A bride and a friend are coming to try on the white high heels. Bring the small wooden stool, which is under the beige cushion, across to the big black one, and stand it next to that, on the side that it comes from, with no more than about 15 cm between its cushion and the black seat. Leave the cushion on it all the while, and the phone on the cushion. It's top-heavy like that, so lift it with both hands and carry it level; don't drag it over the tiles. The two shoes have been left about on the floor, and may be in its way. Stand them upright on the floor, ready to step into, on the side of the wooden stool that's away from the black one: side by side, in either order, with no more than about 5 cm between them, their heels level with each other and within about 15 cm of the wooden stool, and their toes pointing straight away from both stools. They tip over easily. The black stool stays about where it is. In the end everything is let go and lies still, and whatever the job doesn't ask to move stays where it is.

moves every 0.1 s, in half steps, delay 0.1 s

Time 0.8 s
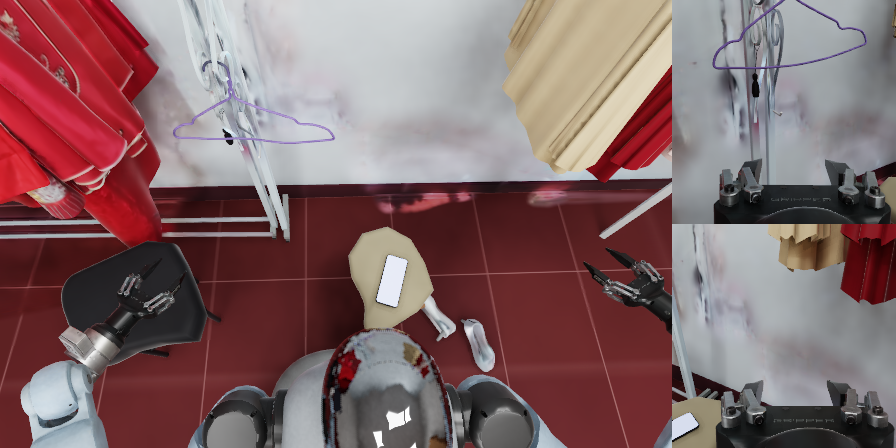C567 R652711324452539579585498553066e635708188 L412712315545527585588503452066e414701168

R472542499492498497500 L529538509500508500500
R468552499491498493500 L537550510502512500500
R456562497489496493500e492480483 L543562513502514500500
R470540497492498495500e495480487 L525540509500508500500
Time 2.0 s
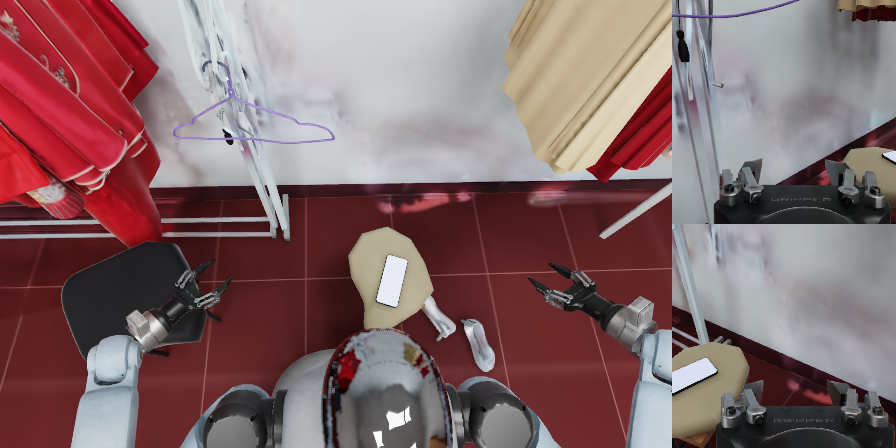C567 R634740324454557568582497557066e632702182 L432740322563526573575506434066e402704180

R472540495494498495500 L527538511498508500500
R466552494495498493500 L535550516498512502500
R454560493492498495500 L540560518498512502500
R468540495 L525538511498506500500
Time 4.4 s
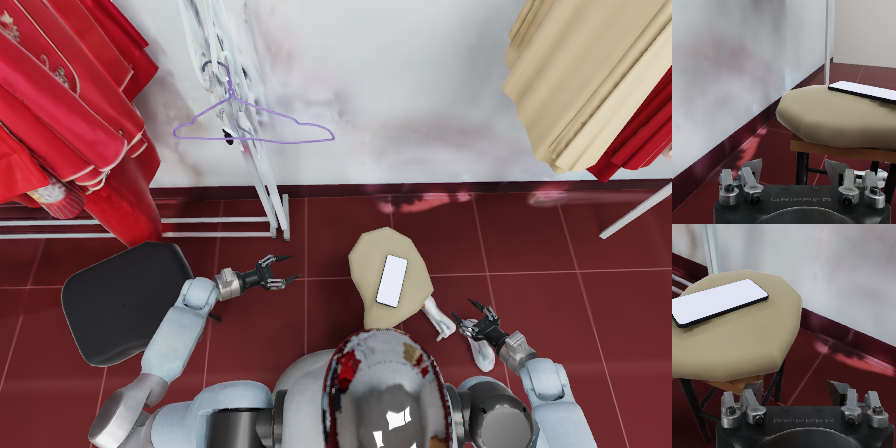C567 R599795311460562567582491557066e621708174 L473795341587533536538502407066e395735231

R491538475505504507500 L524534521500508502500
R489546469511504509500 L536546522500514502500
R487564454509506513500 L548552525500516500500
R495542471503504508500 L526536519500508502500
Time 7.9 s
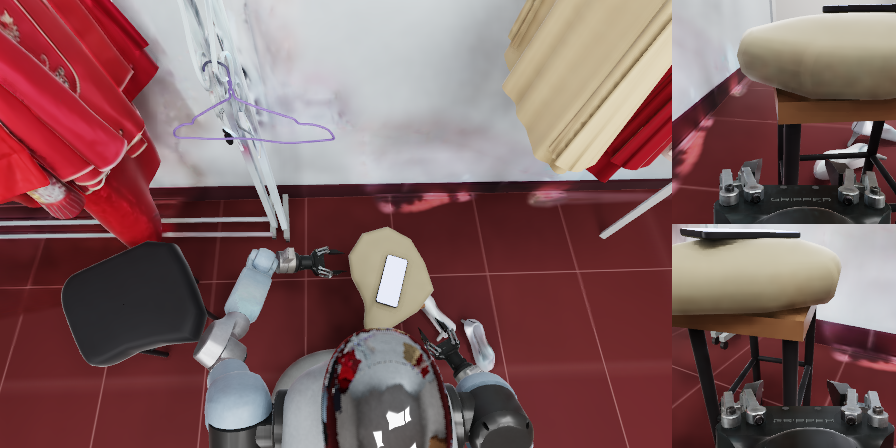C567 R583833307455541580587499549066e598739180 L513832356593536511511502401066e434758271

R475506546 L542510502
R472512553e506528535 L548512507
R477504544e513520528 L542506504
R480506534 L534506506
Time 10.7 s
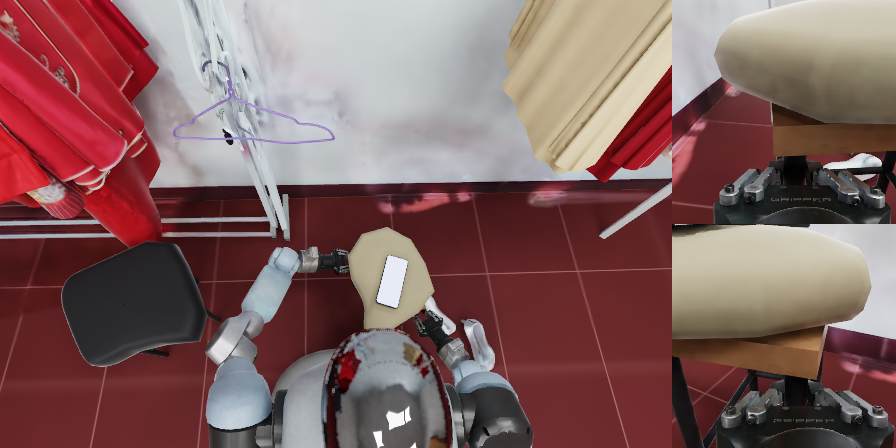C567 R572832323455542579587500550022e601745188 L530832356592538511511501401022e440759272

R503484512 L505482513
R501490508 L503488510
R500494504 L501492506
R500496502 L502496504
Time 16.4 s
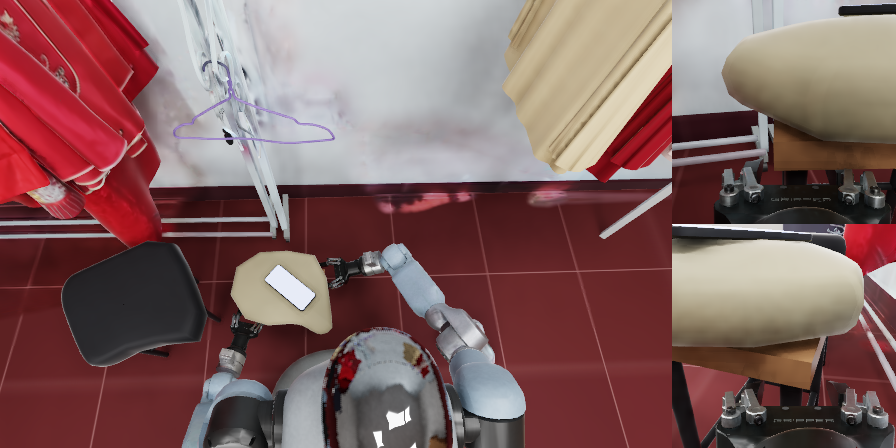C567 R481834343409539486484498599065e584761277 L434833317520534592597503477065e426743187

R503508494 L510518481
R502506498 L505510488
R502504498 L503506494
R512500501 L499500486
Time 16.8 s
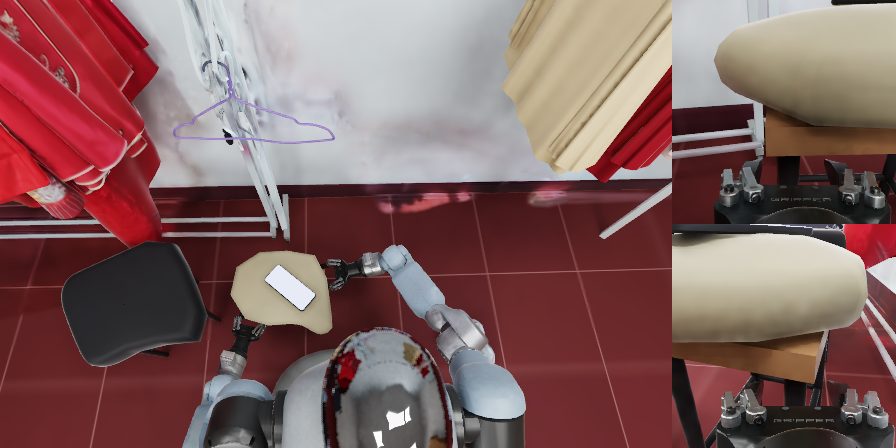C567 R482835342409540486484499599066e585761276 L435834315521536591597502476065e426742186

R524496502 L497498476
R542492504 L490492459
R552488507 L487486450
R553488510 L486488446
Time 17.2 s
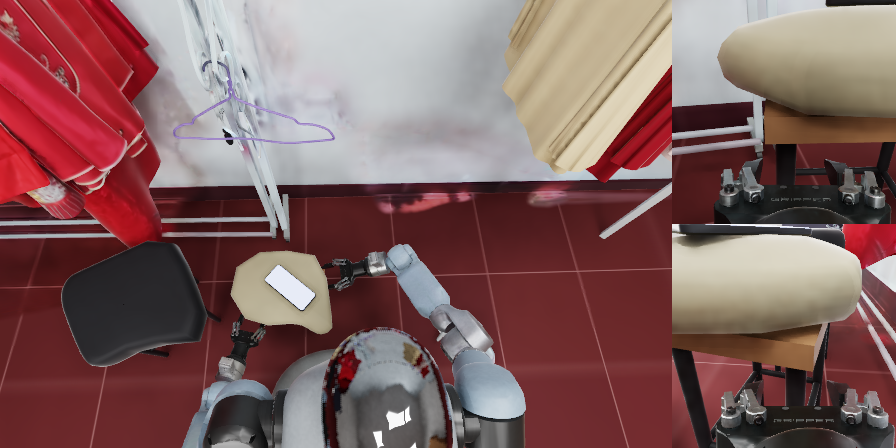C567 R488835343409540486484499599066e588760276 L434834309522536591597502476065e426740184

R544488507 L489490455e513480471
R534490506 L490490465e519486476
R526492503e525490507 L491490473
R518494504e523490508 L494494481
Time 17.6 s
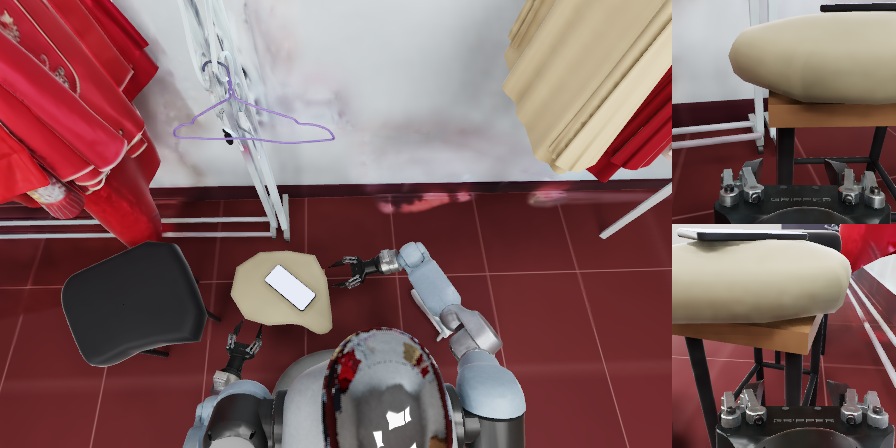C567 R496833344409540486485500599066e593759275 L432832300522536591597502476065e428736179

R518496504 L495494485
R514492505 L495494487
R514494503 L497494490e519500488
R510494505 L497494492e523502488
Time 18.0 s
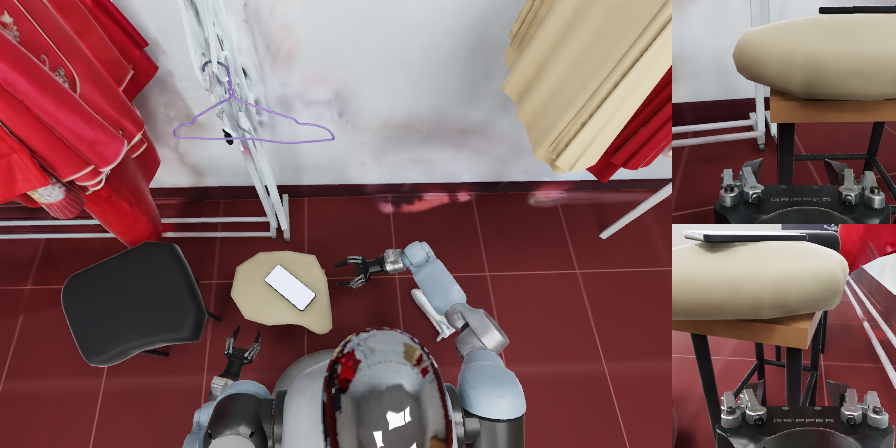C567 R500832344410540486484500599066e596758276 L432831297522536590597502475065e428734176

R510494505 L495496491
R510494505 L495496491
R512494505 L497496490
R506494505 L497496494
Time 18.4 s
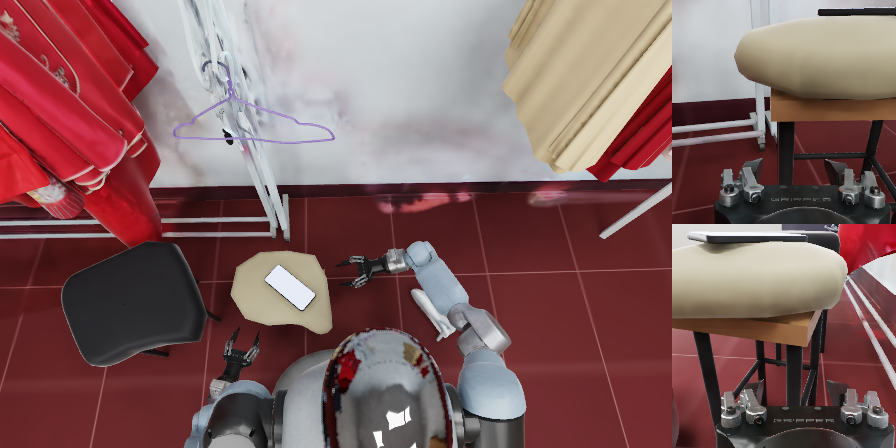C567 R502832345409540486484500599066e597757276 L431831295522536591597502476065e431734175

R502494504e509492507 L498496498e515504495
R500494504e507494509 Le515506495
hold
L498498504
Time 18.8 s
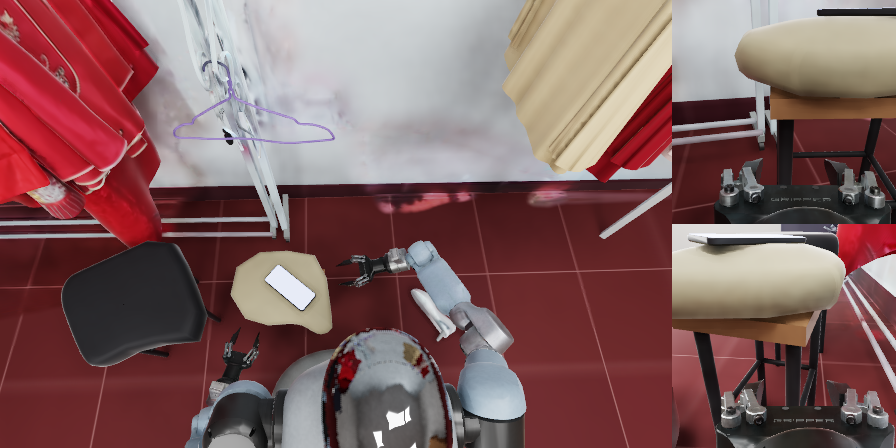C567 R502832345409540486485500599066e598757276 L431831294522536591597502476065e433734174

hold
hold
hold
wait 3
R511506495498502496538
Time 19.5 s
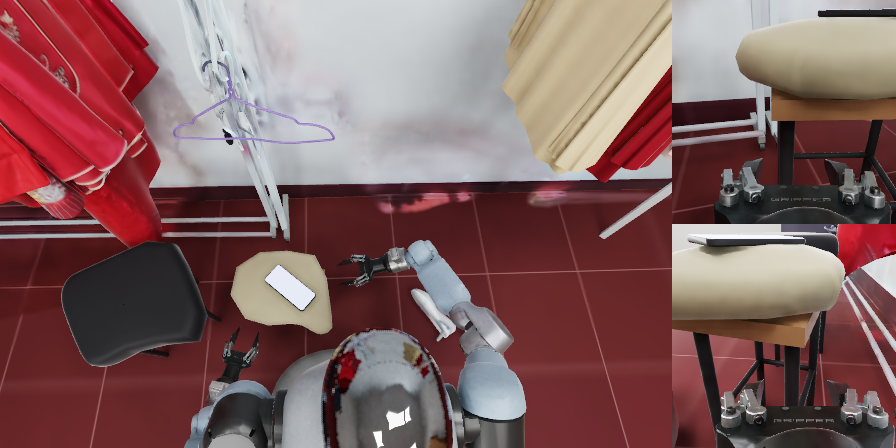C567 R502831345409540486484499599066e599757276 L431831295522536591597502476065e433734174

R523510492497504494538
R546522483491508487528
R561530478488510483509
R567530477488512481500
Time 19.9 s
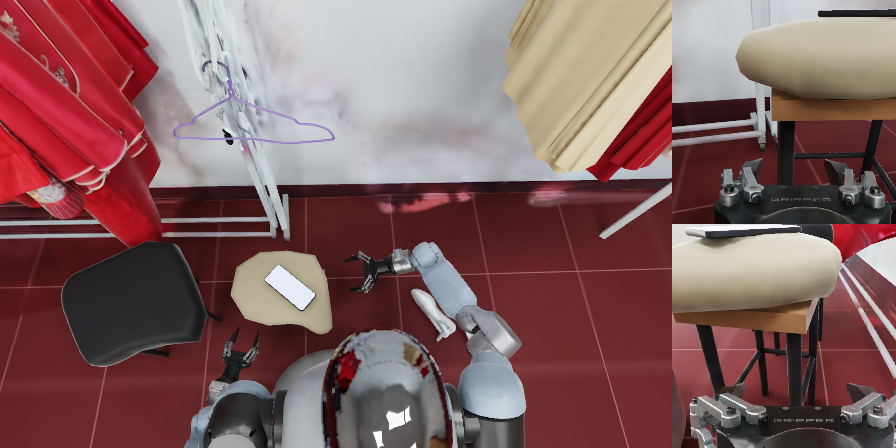C567 R509834344412545488489504599103e604756273 L431831295522536591597502476065e433734174

R565528479488514481500
R559524478490512483500
R559524478490512483500
R563526478490514483500
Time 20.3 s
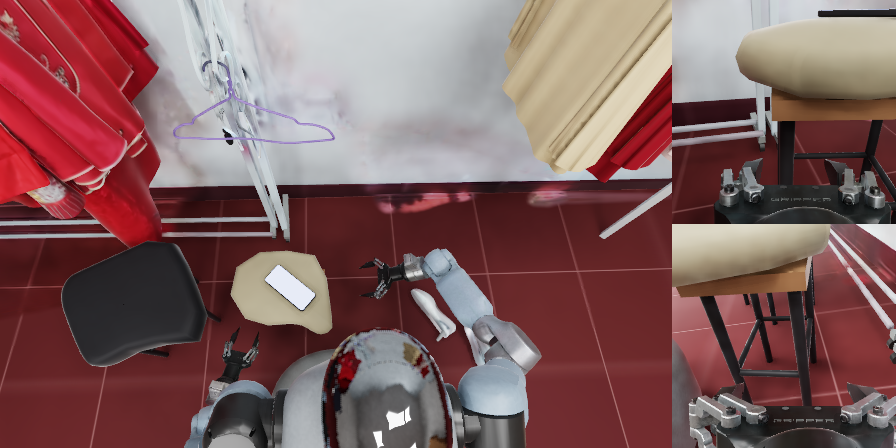C567 R522840341418556492499514599103e613754266 L431831295522536591597502476065e433734174

R561526478490514483500
R561528478490514483500
R563526478492514483500
R563526478492514483500e522494460
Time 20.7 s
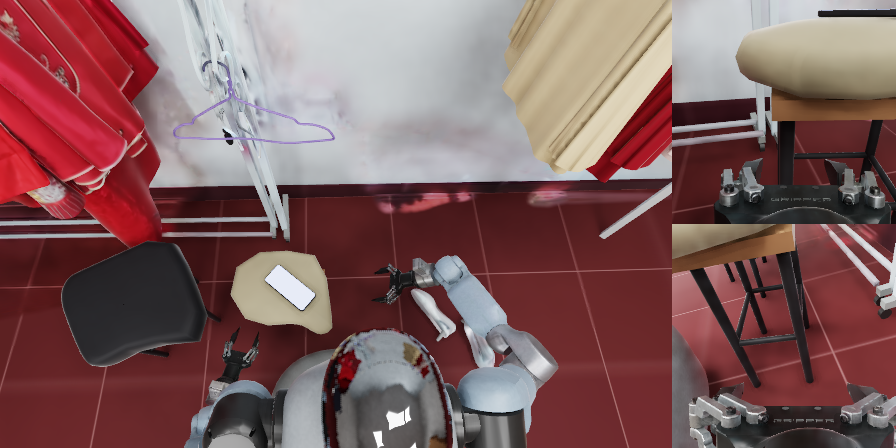C567 R536846337425565496512520597103e620751259 L431831295522536591597502476065e433734174

R563526478492516483500e518496460
R561526478492518485500
R563528478492516485500
R561526478492516485500
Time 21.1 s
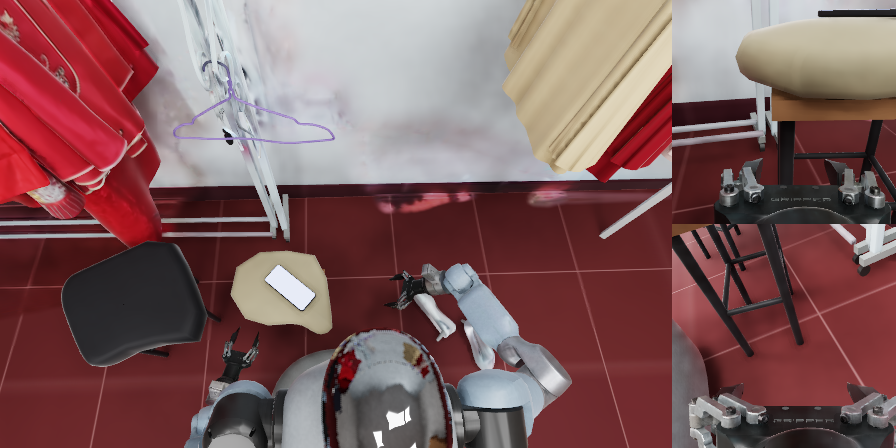C567 R549852334433574500525524594103e625749252 L431831295522536591597502476065e433734174

R565526479492518483500
R563526478492518485500
R561526478494518485500
R565528479494518483500
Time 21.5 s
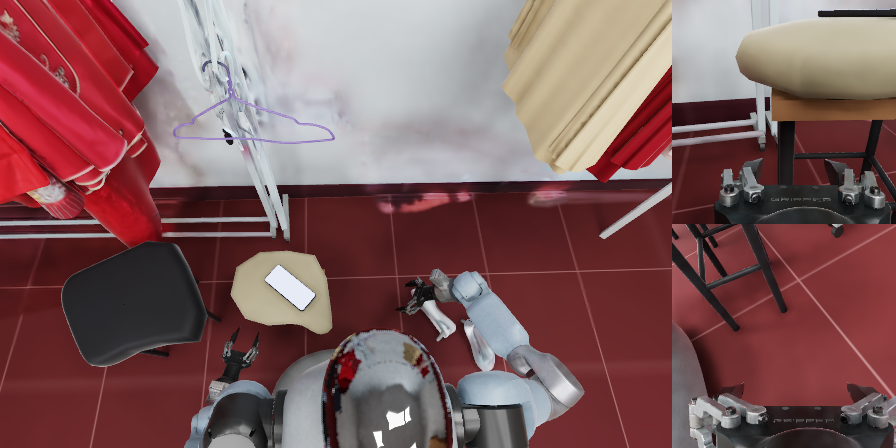C567 R564858330443582504542525587103e629746246 L431831295522536591597502476065e433734174

R563526476494518485500
R563524478494518485500
R567528477494520485500
R563526478495520485500e502498466
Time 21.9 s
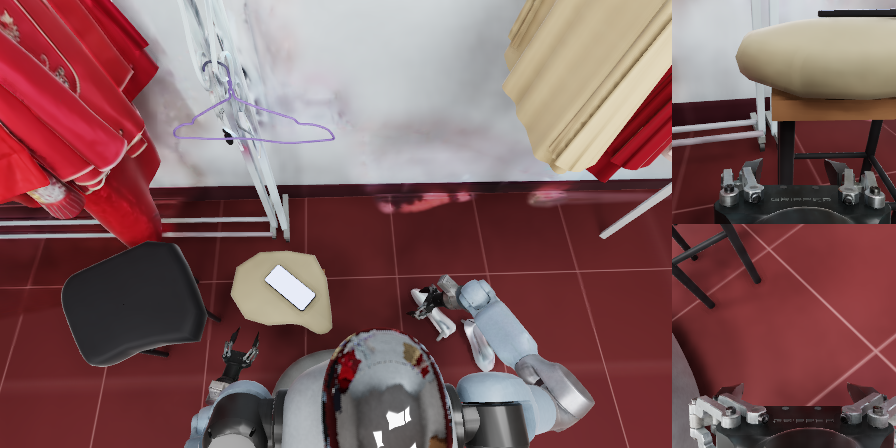C567 R576862327452587507554523581103e631744241 L431831295522536591597502476065e433734174

R563526476495520485500e500500464
R563526476495520485500
R561526478495520485500
R563528478497520486500
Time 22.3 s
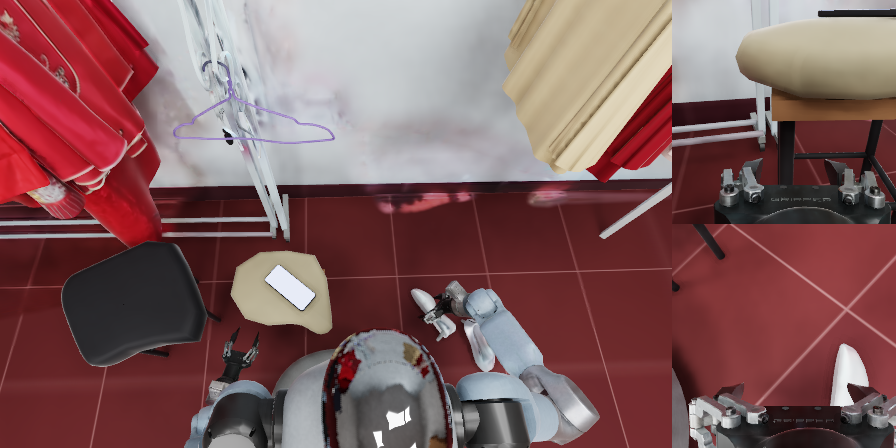C567 R590868323463592511567519572103e632744235 L431831295522536591597502476065e433734174

R565528477497520486500
R561528474497520488500
R557536478497520488500
R550544479497518490500
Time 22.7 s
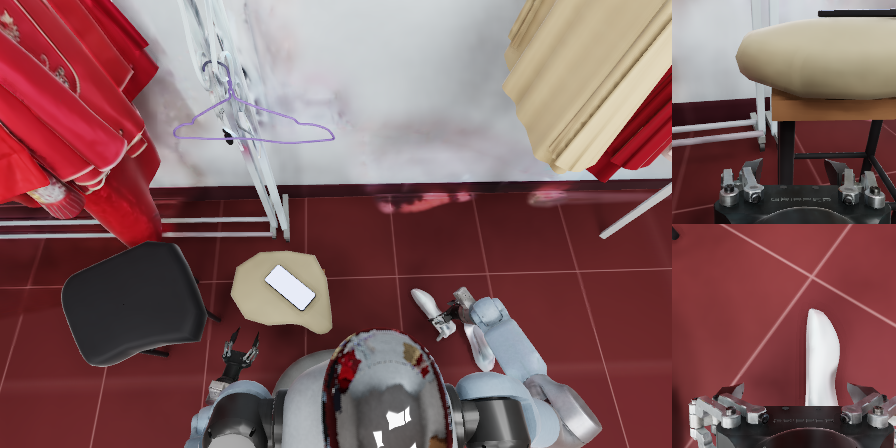C567 R605873319475596515579511560103e631744230 L431831295522536591597502476065e433734174

R542542478497514492500
R534538483499510494500
R523534488500508496500
R517530490498506496500
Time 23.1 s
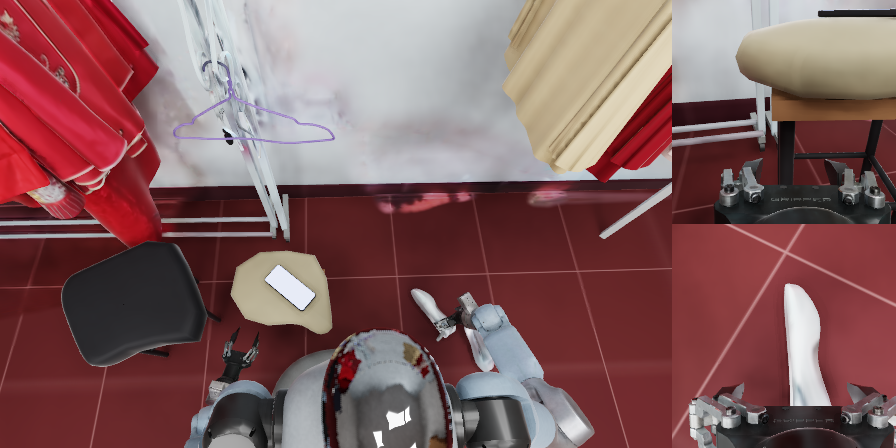C567 R611880316479597516584509554103e628746229 L431831295522536591597502476065e433734174

R515522495
R512516499
R506516497
R502516496
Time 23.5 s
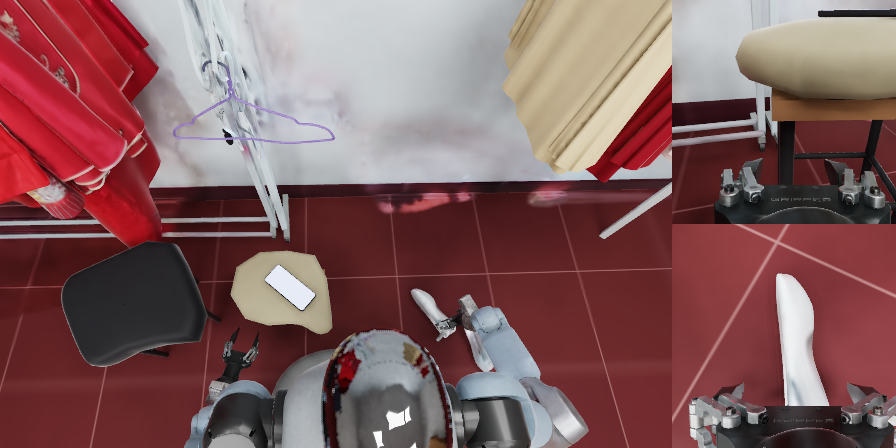C567 R614884316481597516585508552103e626748230 L431831295522536591597502476065e433734174

R500516496
R502516496
R502516496
R500510496
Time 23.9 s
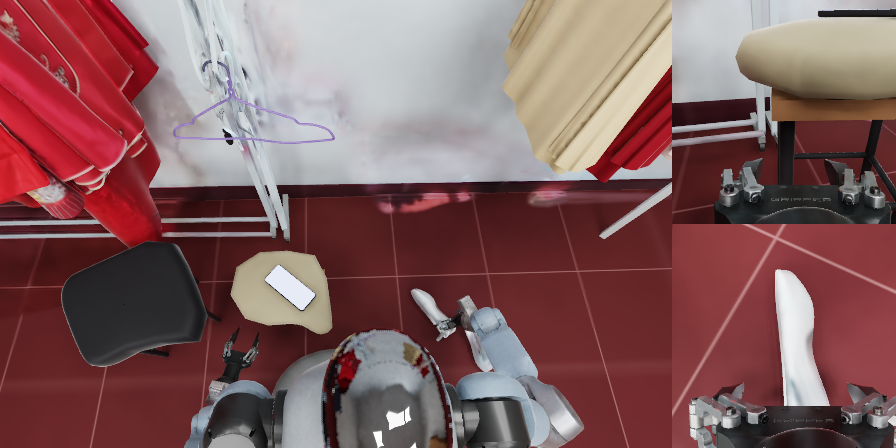C567 R614887316481597516585508552103e625749231 L431831295522536591597502476065e433734174

R502504498
hold
hold
R500502496
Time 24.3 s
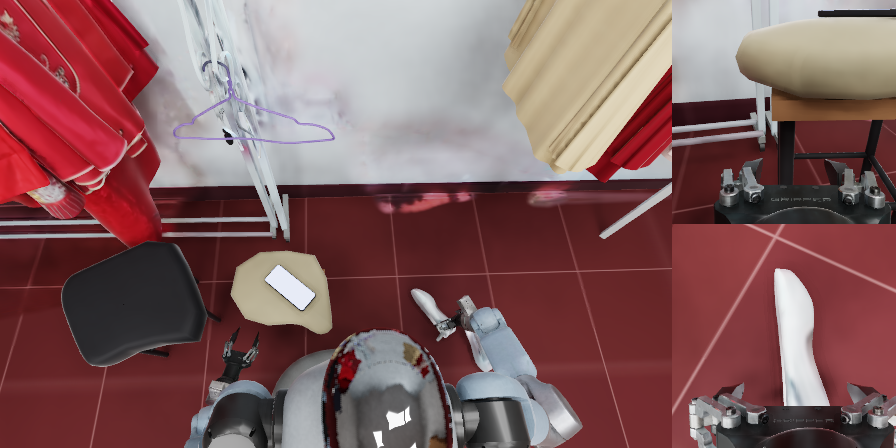C567 R614887316481597516585508552103e624751233 L431831295522536591597502476065e433734174

R500502496
R500502496
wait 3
R493514507
R486524519
R476538536500498500500
R475548544
R483534528500498500500 Le519506496
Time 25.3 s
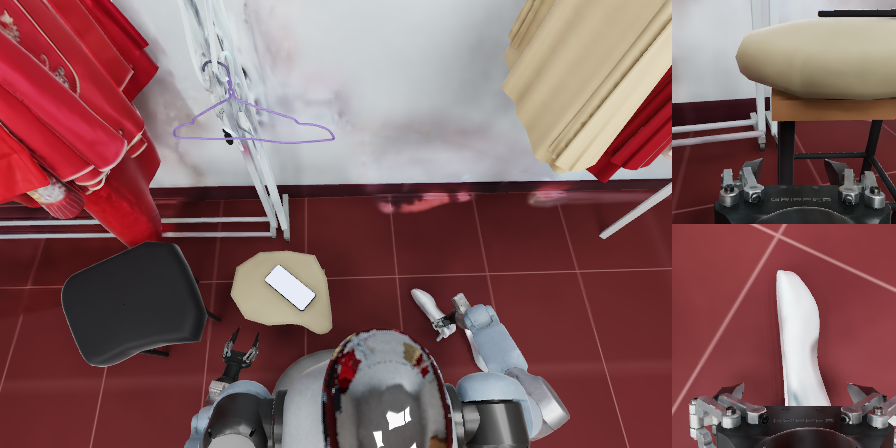C567 R610893320481597515584508553103e620754237 L431831295522536591597502476065e433734174

R492538517 Le523508496
R496552516
R488556515
R497548510
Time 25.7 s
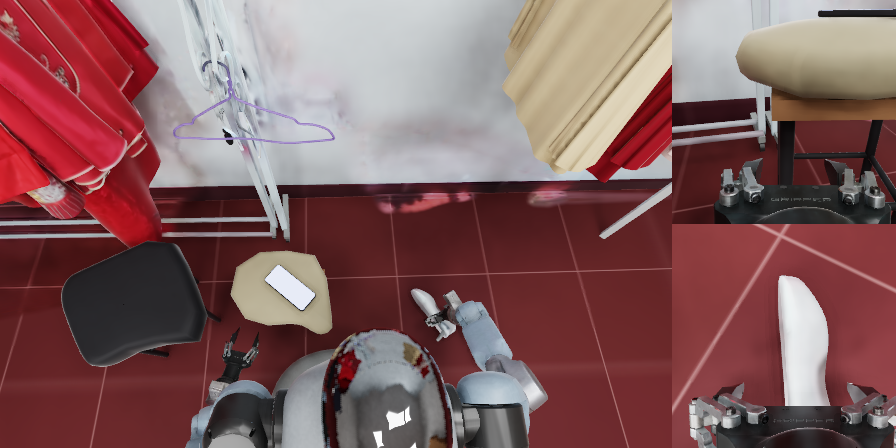C567 R606903324481597516583508555103e612758247 L431831295522536591597502476065e435735174

R503534506
R504522504
R504510504500500500460 Le518506498
R502502504500500500460 Le516506498
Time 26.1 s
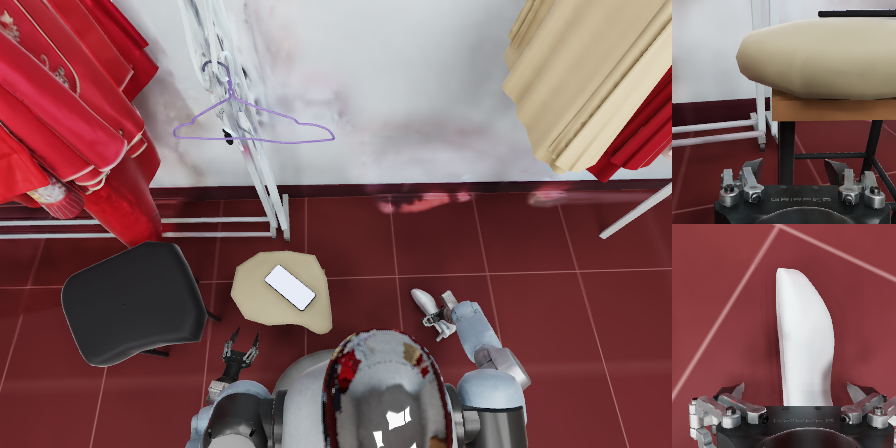C567 R606909325481597515584508554099e606761254 L431831295522536591597502476065e435735174

R502500504500500500460
R500498504500500500460
R500498504500500500460
R499498506500500500460
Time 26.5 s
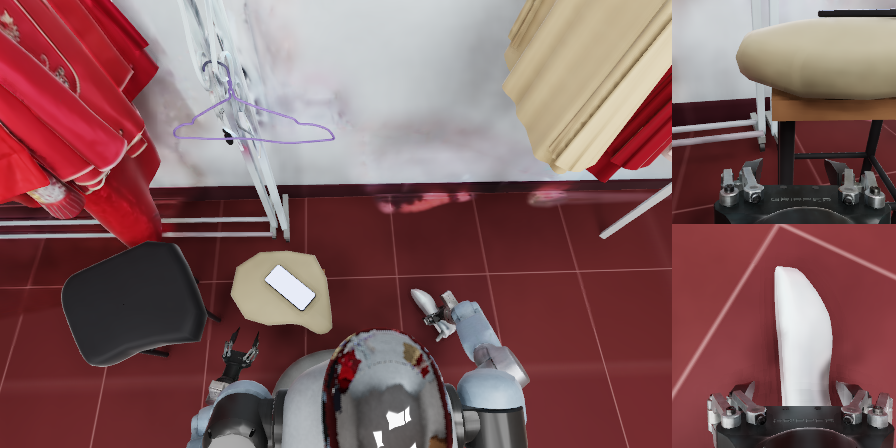C567 R606910324481597515584508554084e606761255 L431831295522536591597502476065e437736173

R502494504 L502488500500504504538
R500488504 L504474500497508506538
R502482502 L504448502495516510528
R502478500 L504430504495522512511
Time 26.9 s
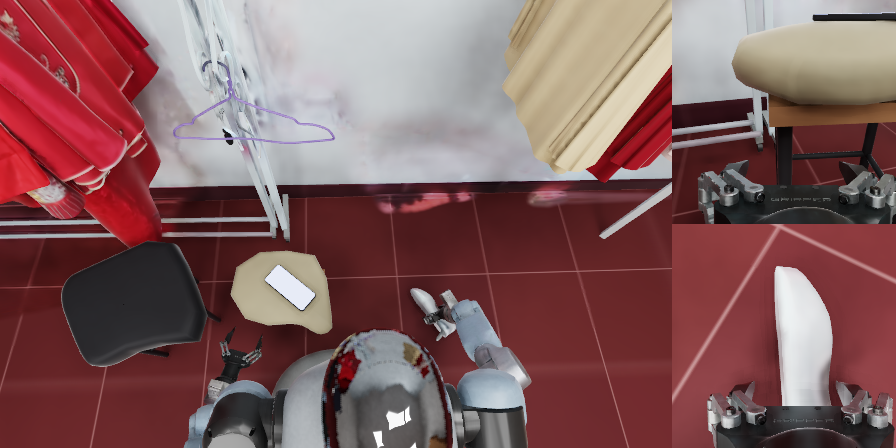C567 R606908325481597514584508554084e607760254 L431826295525539588595505470101e434732172

R502484502 L504450504497514508500
R500482502 L506452505497514508500e483468488
R502476500 L508440501495520510500e473456487
R504472498 L503422506497522512500
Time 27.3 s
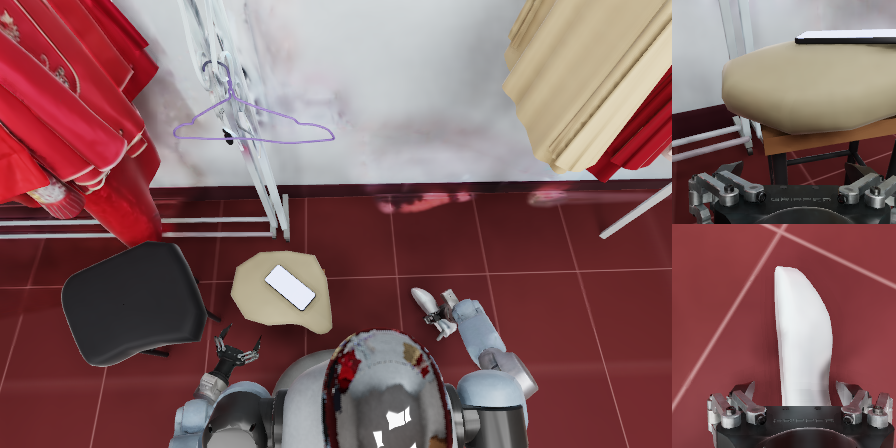C567 R606904324481597514584508554084e611759249 L432815296533544583590510459103e427723170

R500460502502500500490 L508412505495528514500
R498448502504498500490 L512398505494532515500
R495440506506496501490 L509388509496536516500
R493436505506496501490 L514390505495536514500
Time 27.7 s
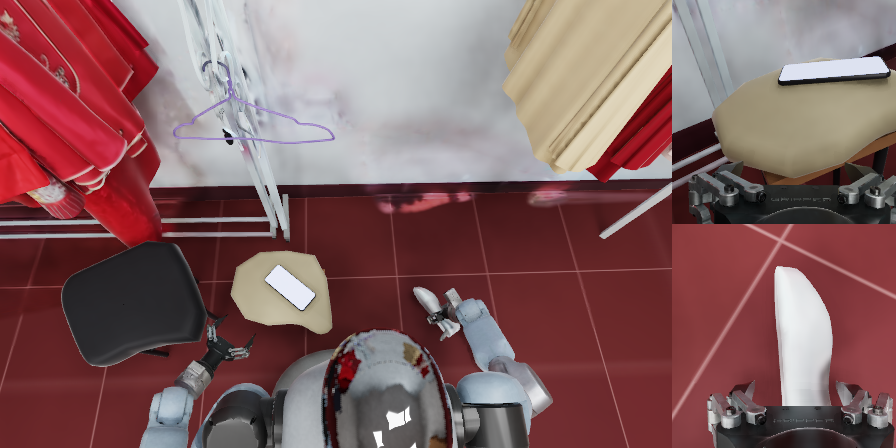C567 R607895324482597515583507555084e617756242 L433796297546551573578516440103e416710170

R485432510508494501490 L517402510496536516500
R481432512510492499490 L527412513496536516500
R476434516512492499490e520482458 L545436517496534516500
R474438513512492499490e516484461 L558456522498532516500
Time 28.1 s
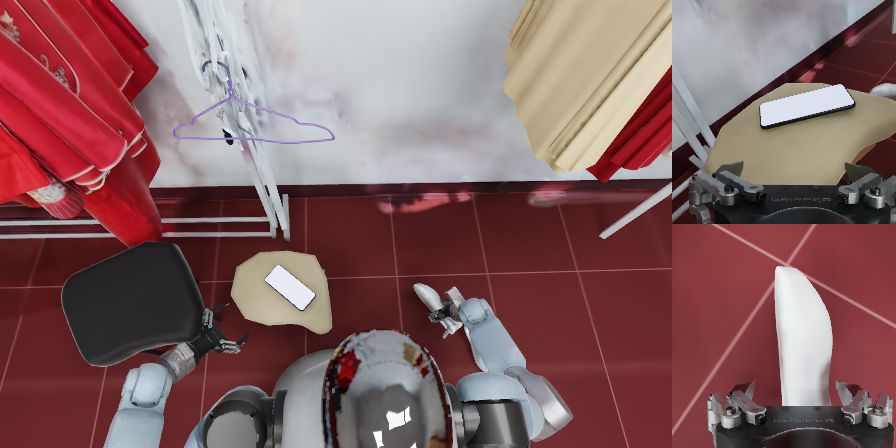C567 R604882326482596521580502559084e623752235 L438779300556559558559521422103e406699175

R483456510508494501490 L549476515499522510500
R485462512508492499490 L550488517499518508500
R484460514510492499490 L560498520497520512500
R478456514512492499490 L574496524499524512500
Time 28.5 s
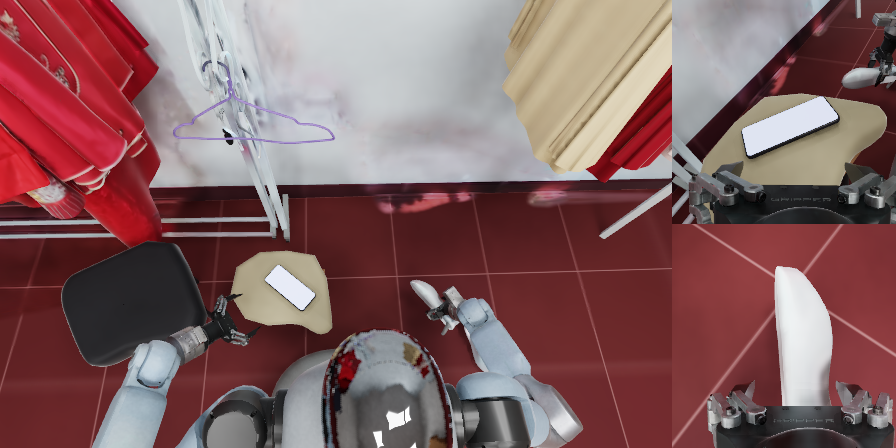C567 R600875328482595525578499563084e625749230 L447776304558564550547523415103e399698182

R478456514512492497490 L576498524499524510500
R476456514510490497490 L574502524499522510500
R476456516510490497490 L574500524499522510500
R487472511508494499490 L547500511497516506500
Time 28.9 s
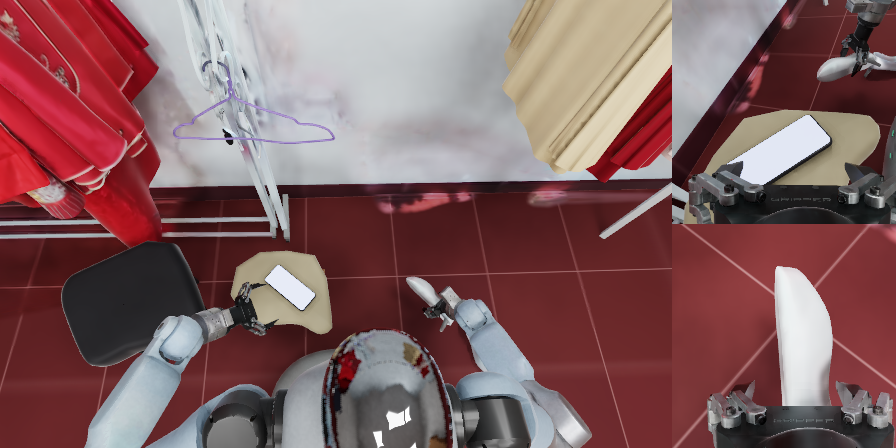C567 R596867331482593531574492567084e627747227 L462776310560570540532525408103e388697199

R485472508508496499490 L547500513497516506500
R487466511510494497490 L558504518497518508500
R478456516512490497490 L570502521499524508500
R487470511506494499490 L543504509499516506500
